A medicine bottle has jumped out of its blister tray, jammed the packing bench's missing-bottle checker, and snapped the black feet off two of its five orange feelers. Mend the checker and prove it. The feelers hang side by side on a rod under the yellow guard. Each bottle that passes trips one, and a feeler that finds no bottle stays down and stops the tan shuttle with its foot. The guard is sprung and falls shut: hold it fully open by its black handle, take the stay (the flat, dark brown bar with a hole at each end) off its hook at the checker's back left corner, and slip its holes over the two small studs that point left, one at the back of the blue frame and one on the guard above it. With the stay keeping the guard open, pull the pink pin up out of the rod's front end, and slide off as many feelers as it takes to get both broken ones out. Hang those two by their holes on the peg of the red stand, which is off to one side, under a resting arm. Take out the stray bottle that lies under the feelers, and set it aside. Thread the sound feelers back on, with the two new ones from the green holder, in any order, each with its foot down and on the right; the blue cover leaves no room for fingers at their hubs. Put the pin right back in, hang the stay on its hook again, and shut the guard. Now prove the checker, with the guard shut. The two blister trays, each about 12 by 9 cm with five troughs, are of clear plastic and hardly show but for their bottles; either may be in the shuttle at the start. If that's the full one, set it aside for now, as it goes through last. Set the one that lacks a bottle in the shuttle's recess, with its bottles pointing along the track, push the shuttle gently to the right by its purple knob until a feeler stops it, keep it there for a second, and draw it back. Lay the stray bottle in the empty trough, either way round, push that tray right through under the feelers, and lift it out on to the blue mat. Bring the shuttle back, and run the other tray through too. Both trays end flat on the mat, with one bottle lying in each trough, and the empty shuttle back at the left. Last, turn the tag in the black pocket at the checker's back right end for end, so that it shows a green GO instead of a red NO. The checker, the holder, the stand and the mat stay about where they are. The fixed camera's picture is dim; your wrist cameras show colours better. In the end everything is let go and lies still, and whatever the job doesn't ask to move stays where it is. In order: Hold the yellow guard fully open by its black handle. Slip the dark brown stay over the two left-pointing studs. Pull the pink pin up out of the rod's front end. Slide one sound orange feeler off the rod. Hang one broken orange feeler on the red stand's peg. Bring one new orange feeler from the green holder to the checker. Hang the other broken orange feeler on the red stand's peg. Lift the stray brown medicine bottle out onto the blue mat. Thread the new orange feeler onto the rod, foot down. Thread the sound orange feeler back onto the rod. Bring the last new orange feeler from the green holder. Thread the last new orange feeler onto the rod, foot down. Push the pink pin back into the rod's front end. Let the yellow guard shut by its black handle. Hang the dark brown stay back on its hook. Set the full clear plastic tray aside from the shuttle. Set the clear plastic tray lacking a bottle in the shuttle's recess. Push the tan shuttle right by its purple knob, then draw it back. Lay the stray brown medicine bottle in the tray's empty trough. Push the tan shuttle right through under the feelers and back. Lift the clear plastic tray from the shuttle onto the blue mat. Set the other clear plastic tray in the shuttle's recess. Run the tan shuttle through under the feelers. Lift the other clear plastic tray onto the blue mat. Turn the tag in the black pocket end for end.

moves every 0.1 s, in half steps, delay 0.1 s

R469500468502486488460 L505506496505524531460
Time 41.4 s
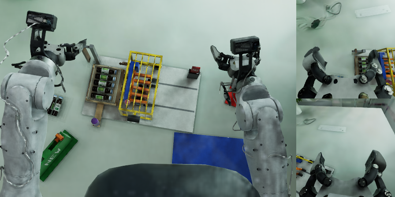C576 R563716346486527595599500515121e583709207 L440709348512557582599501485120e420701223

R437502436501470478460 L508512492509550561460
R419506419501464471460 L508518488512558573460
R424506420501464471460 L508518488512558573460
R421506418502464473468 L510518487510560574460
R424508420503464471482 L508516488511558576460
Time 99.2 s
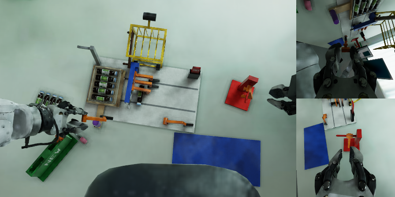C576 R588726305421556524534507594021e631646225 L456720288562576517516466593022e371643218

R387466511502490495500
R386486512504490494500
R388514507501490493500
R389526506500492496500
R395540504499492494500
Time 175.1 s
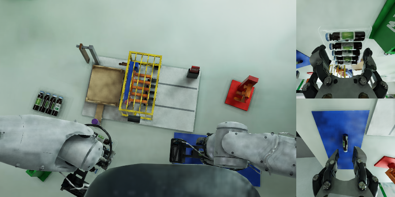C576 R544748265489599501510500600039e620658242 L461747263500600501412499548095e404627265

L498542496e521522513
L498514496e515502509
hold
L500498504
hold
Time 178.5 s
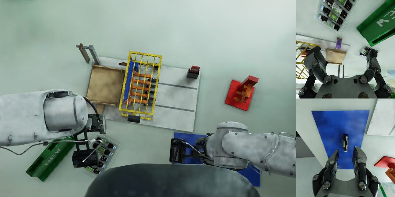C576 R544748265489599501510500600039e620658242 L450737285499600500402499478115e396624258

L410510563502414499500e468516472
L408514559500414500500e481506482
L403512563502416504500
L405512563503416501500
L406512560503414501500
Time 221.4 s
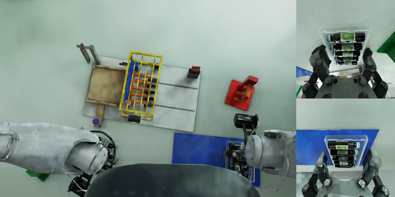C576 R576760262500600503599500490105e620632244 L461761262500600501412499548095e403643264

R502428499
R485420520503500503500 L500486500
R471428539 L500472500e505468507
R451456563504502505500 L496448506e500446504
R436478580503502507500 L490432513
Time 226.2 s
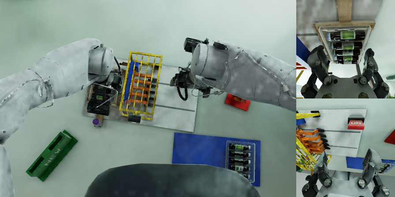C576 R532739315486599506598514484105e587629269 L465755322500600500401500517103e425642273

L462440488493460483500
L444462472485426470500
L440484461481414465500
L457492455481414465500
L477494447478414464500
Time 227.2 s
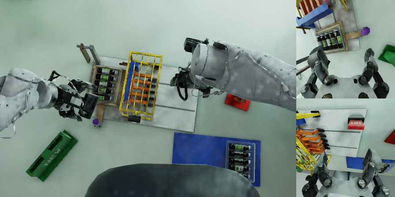C576 R532739315486599506598514484105e587629269 L453742304555583510473529408103e382646242

L502496434479416466500
L503498431476416465500
L505498430478416464500
L504500429476416465500
L506500449484454478500
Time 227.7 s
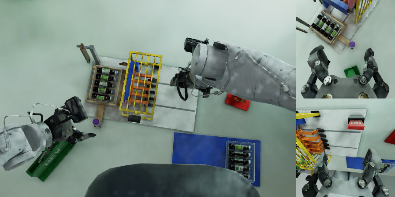C576 R532739315486599506598514484105e587629269 L454740291558568545555508417103e373645223

L506504473493492494500e497504482
Le498506490
L497502497
L498502496
hold
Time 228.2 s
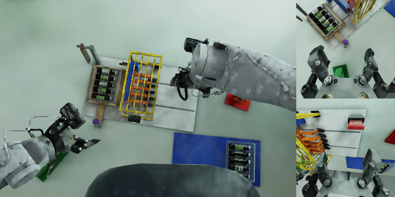C576 R532739315486599506598514484105e587629269 L454740286557566548565500424103e372646218

hold
hold
L507510506501500502460
L514520512501498502460
L520524515500498500460
L520526515500500500467
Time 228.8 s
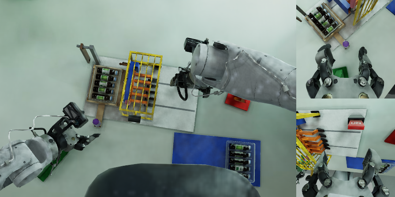C576 R532739315486599506598514484105e587629269 L456743288556567549565501424065e372648221

L520526515500500500479
L521526517500500500490
L513516510
L503504503
hold
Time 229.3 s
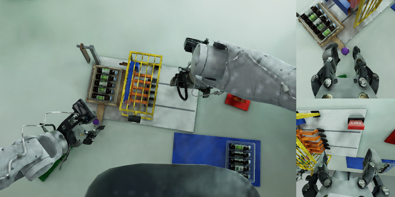C576 R532739315486599506598514484105e587629269 L461748291556567549565501424038e375653226

hold
L498500501500500500485
L498500501500500500485
L501500502500500500490
L501500502
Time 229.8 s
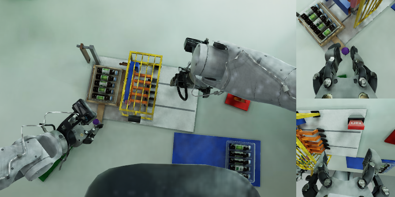C576 R532739315486599506598514484105e587629269 L460748291556567549565501424024e375653226

hold
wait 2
L510500498501500497500
L520500496503500497500
L538500492504500494500
L552500489506500493500
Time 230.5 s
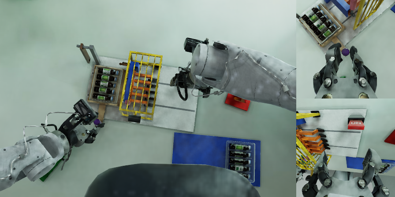C576 R532739315486599506598514484105e587629269 L463748291557565550565501424023e376655227

L559500485505502491500
L561500485505502491500
L559500485505502491500
L559500485503502492500
L551502487
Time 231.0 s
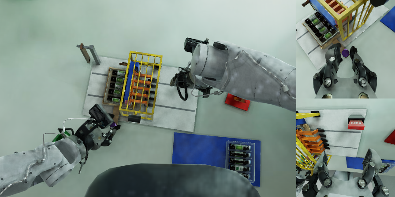C576 R532739315486599506598514484105e587629269 L476747290561559554566501425023e380661231

L542502491
L539502490
L537500490
L525500492
L512500493e502512495
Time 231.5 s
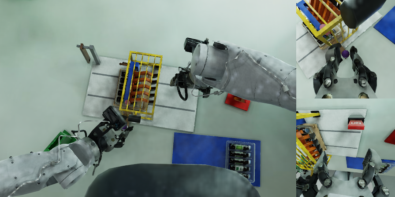C576 R532739315486599506598514484105e587629269 L486748288561558554565501424023e384666234

L505500496e501508491
L504500494
L502500495
L502500495
L502500495
L502500495
L502500495
L503500497
L503500497
L503500497
L503500497
L529500492
L555500487
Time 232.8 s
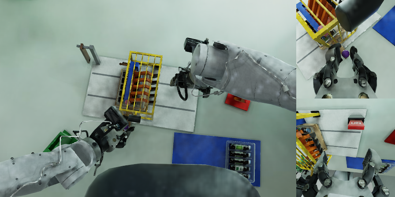C576 R532739315486599506598514484105e587629269 L487748288561558554565501424023e385668234

L570500485
L570500485
L570500485
L570500485
L568502486
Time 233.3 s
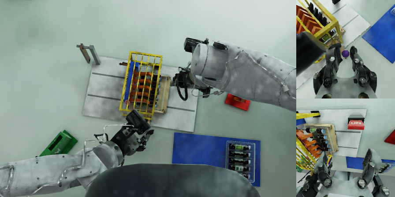C576 R532739315486599506598514484105e587629269 L505747285562558554565501424023e395676240

L567502489e548538510
L567502489e549538507
L565502489
L557502491
L548502495
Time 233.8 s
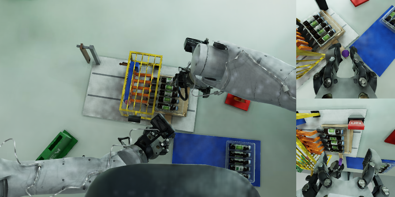C576 R532739315486599506598514484105e587629269 L521747282562557553565500424023e406684243

L536502498
L528502499
L513502501
L503502503e505508491
Le501508491
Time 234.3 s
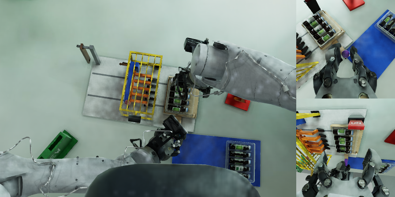C576 R532739315486599506598514484105e586629270 L527747282562557553565501424023e412687245

hold
hold
hold
R494532501498500486500
R487564499497500473500
R481576495496500480500
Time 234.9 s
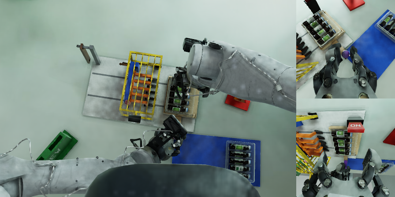C576 R532743316493600505598508484105e583631271 L527748282562557553565500424023e412687244

R488570497496500491500
R498554501
R499540498
R502520499
R502508499
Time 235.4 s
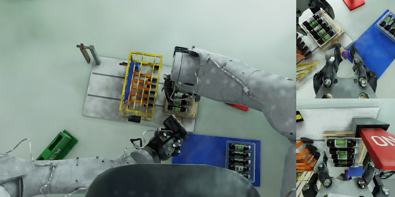C576 R529756315500600503599501484105e573640274 L527748282562558553565500424023e412687244

hold
hold
hold
R500502500502502499472
R501502502502502499472
R499500498498500501482
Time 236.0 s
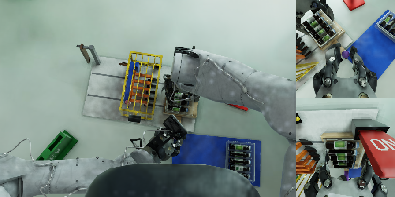C576 R529757316501600504599500484096e573641274 L527748282562558553565500424023e412687244

R501500497498500501483
R501500497500500500483
R501500497500500500483
R501492497
R501484497
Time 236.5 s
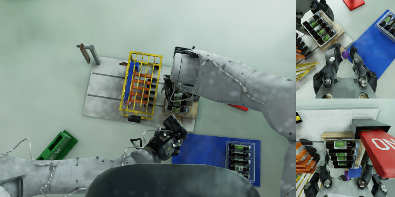C576 R529757316500600504599500484096e573640274 L527748282562558553565500424023e412687244

R500472500
R500466500
R501476502
R501490502e496486500
Re494492501
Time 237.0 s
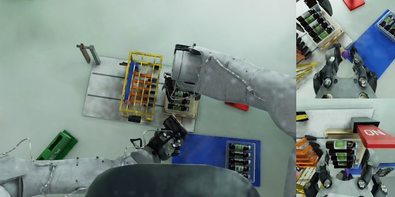C576 R529752316500600504599500484096e574637274 L527748282562558553565500424023e412687244

hold
hold
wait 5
L482500503
L466500506
R503478497 L455500511
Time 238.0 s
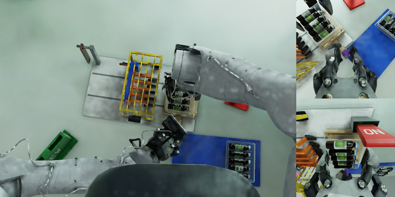C576 R529752316500600504599500484095e574634273 L524748282562558553565500424023e410686243

R504458494 L454500513
R508450479 L455500513
R510452463e523446488 L455498513
R515474435498498501490e532454484 L451498512
R523492418 L446498512
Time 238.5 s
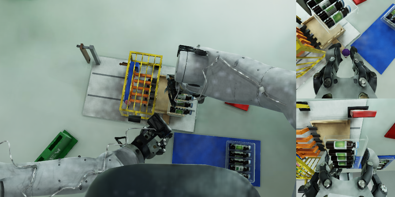C576 R531743310500600504599501484095e579628272 L515748283562558553564500424023e402683240

R528504403497496499490 L435498517e455480471
R524504405 L425500519e451474467
R524504405498496501490 L422500521
R523504403e528480484 L422500521
R523504403497496499490e518478486 L420498521
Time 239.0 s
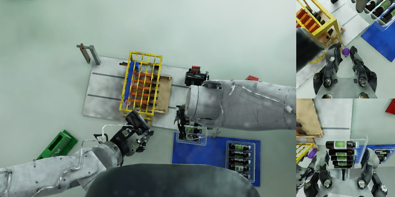C576 R537743285500600504599501486095e590624267 L498748285563558552564499423023e390675234

R525504406 L418498522
R522512410498496501490 L420498521
R522520414 L422498521502498504500
R513542444e491520510 L424498520499498507500
R505558472e474532520 L423498518495498509500
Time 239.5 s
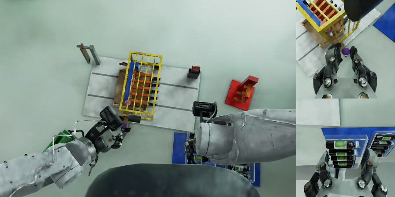C576 R542747267500600504599501489095e595623265 L481748288562559552564500423023e381667228

R505540491 L425498519495498509500
R502516495 L425496519497498508500e478470475
L435496517497498508500e483476477
L444498516499498507500
Re486492504 L458498514498498505500
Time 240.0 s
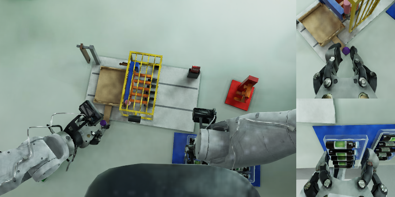C576 R543753265500600503599500489095e592626267 L464748290558566548564500423023e376659223

Re485490504 L464498511
L476496510
L487496510
L495496509
L495496509
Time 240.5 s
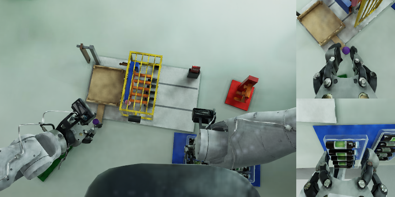C576 R543753265500600503599500489095e590626268 L460748291557567548565500424023e375656222

L495496509
L495496509
L496496506
L496496506
L498496505
L498496505
L498496505
L500496504
L501496506
L500496504
L500496504
L500496504
L500498504
L500498504
L500498504501500502517
L500498504501500502517
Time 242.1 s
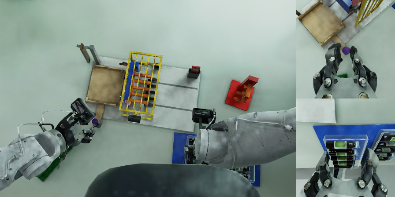C576 R543753265500600503599500489095e590625268 L459748291556567548565500424026e375656222

L503498501500500500511
L503504492
L503504492
L503504492
L503504492
R500520500 L489468481
R500542500 L476432469
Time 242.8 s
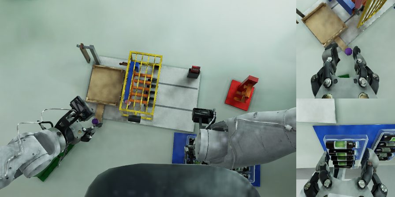C576 R543753265500600504599501489095e590626268 L458746292556567549565501424039e374655221

R503542497 L469422489
R503532497 L471428508
R499516498 L472434525
R499506498 L471436530
L485462520
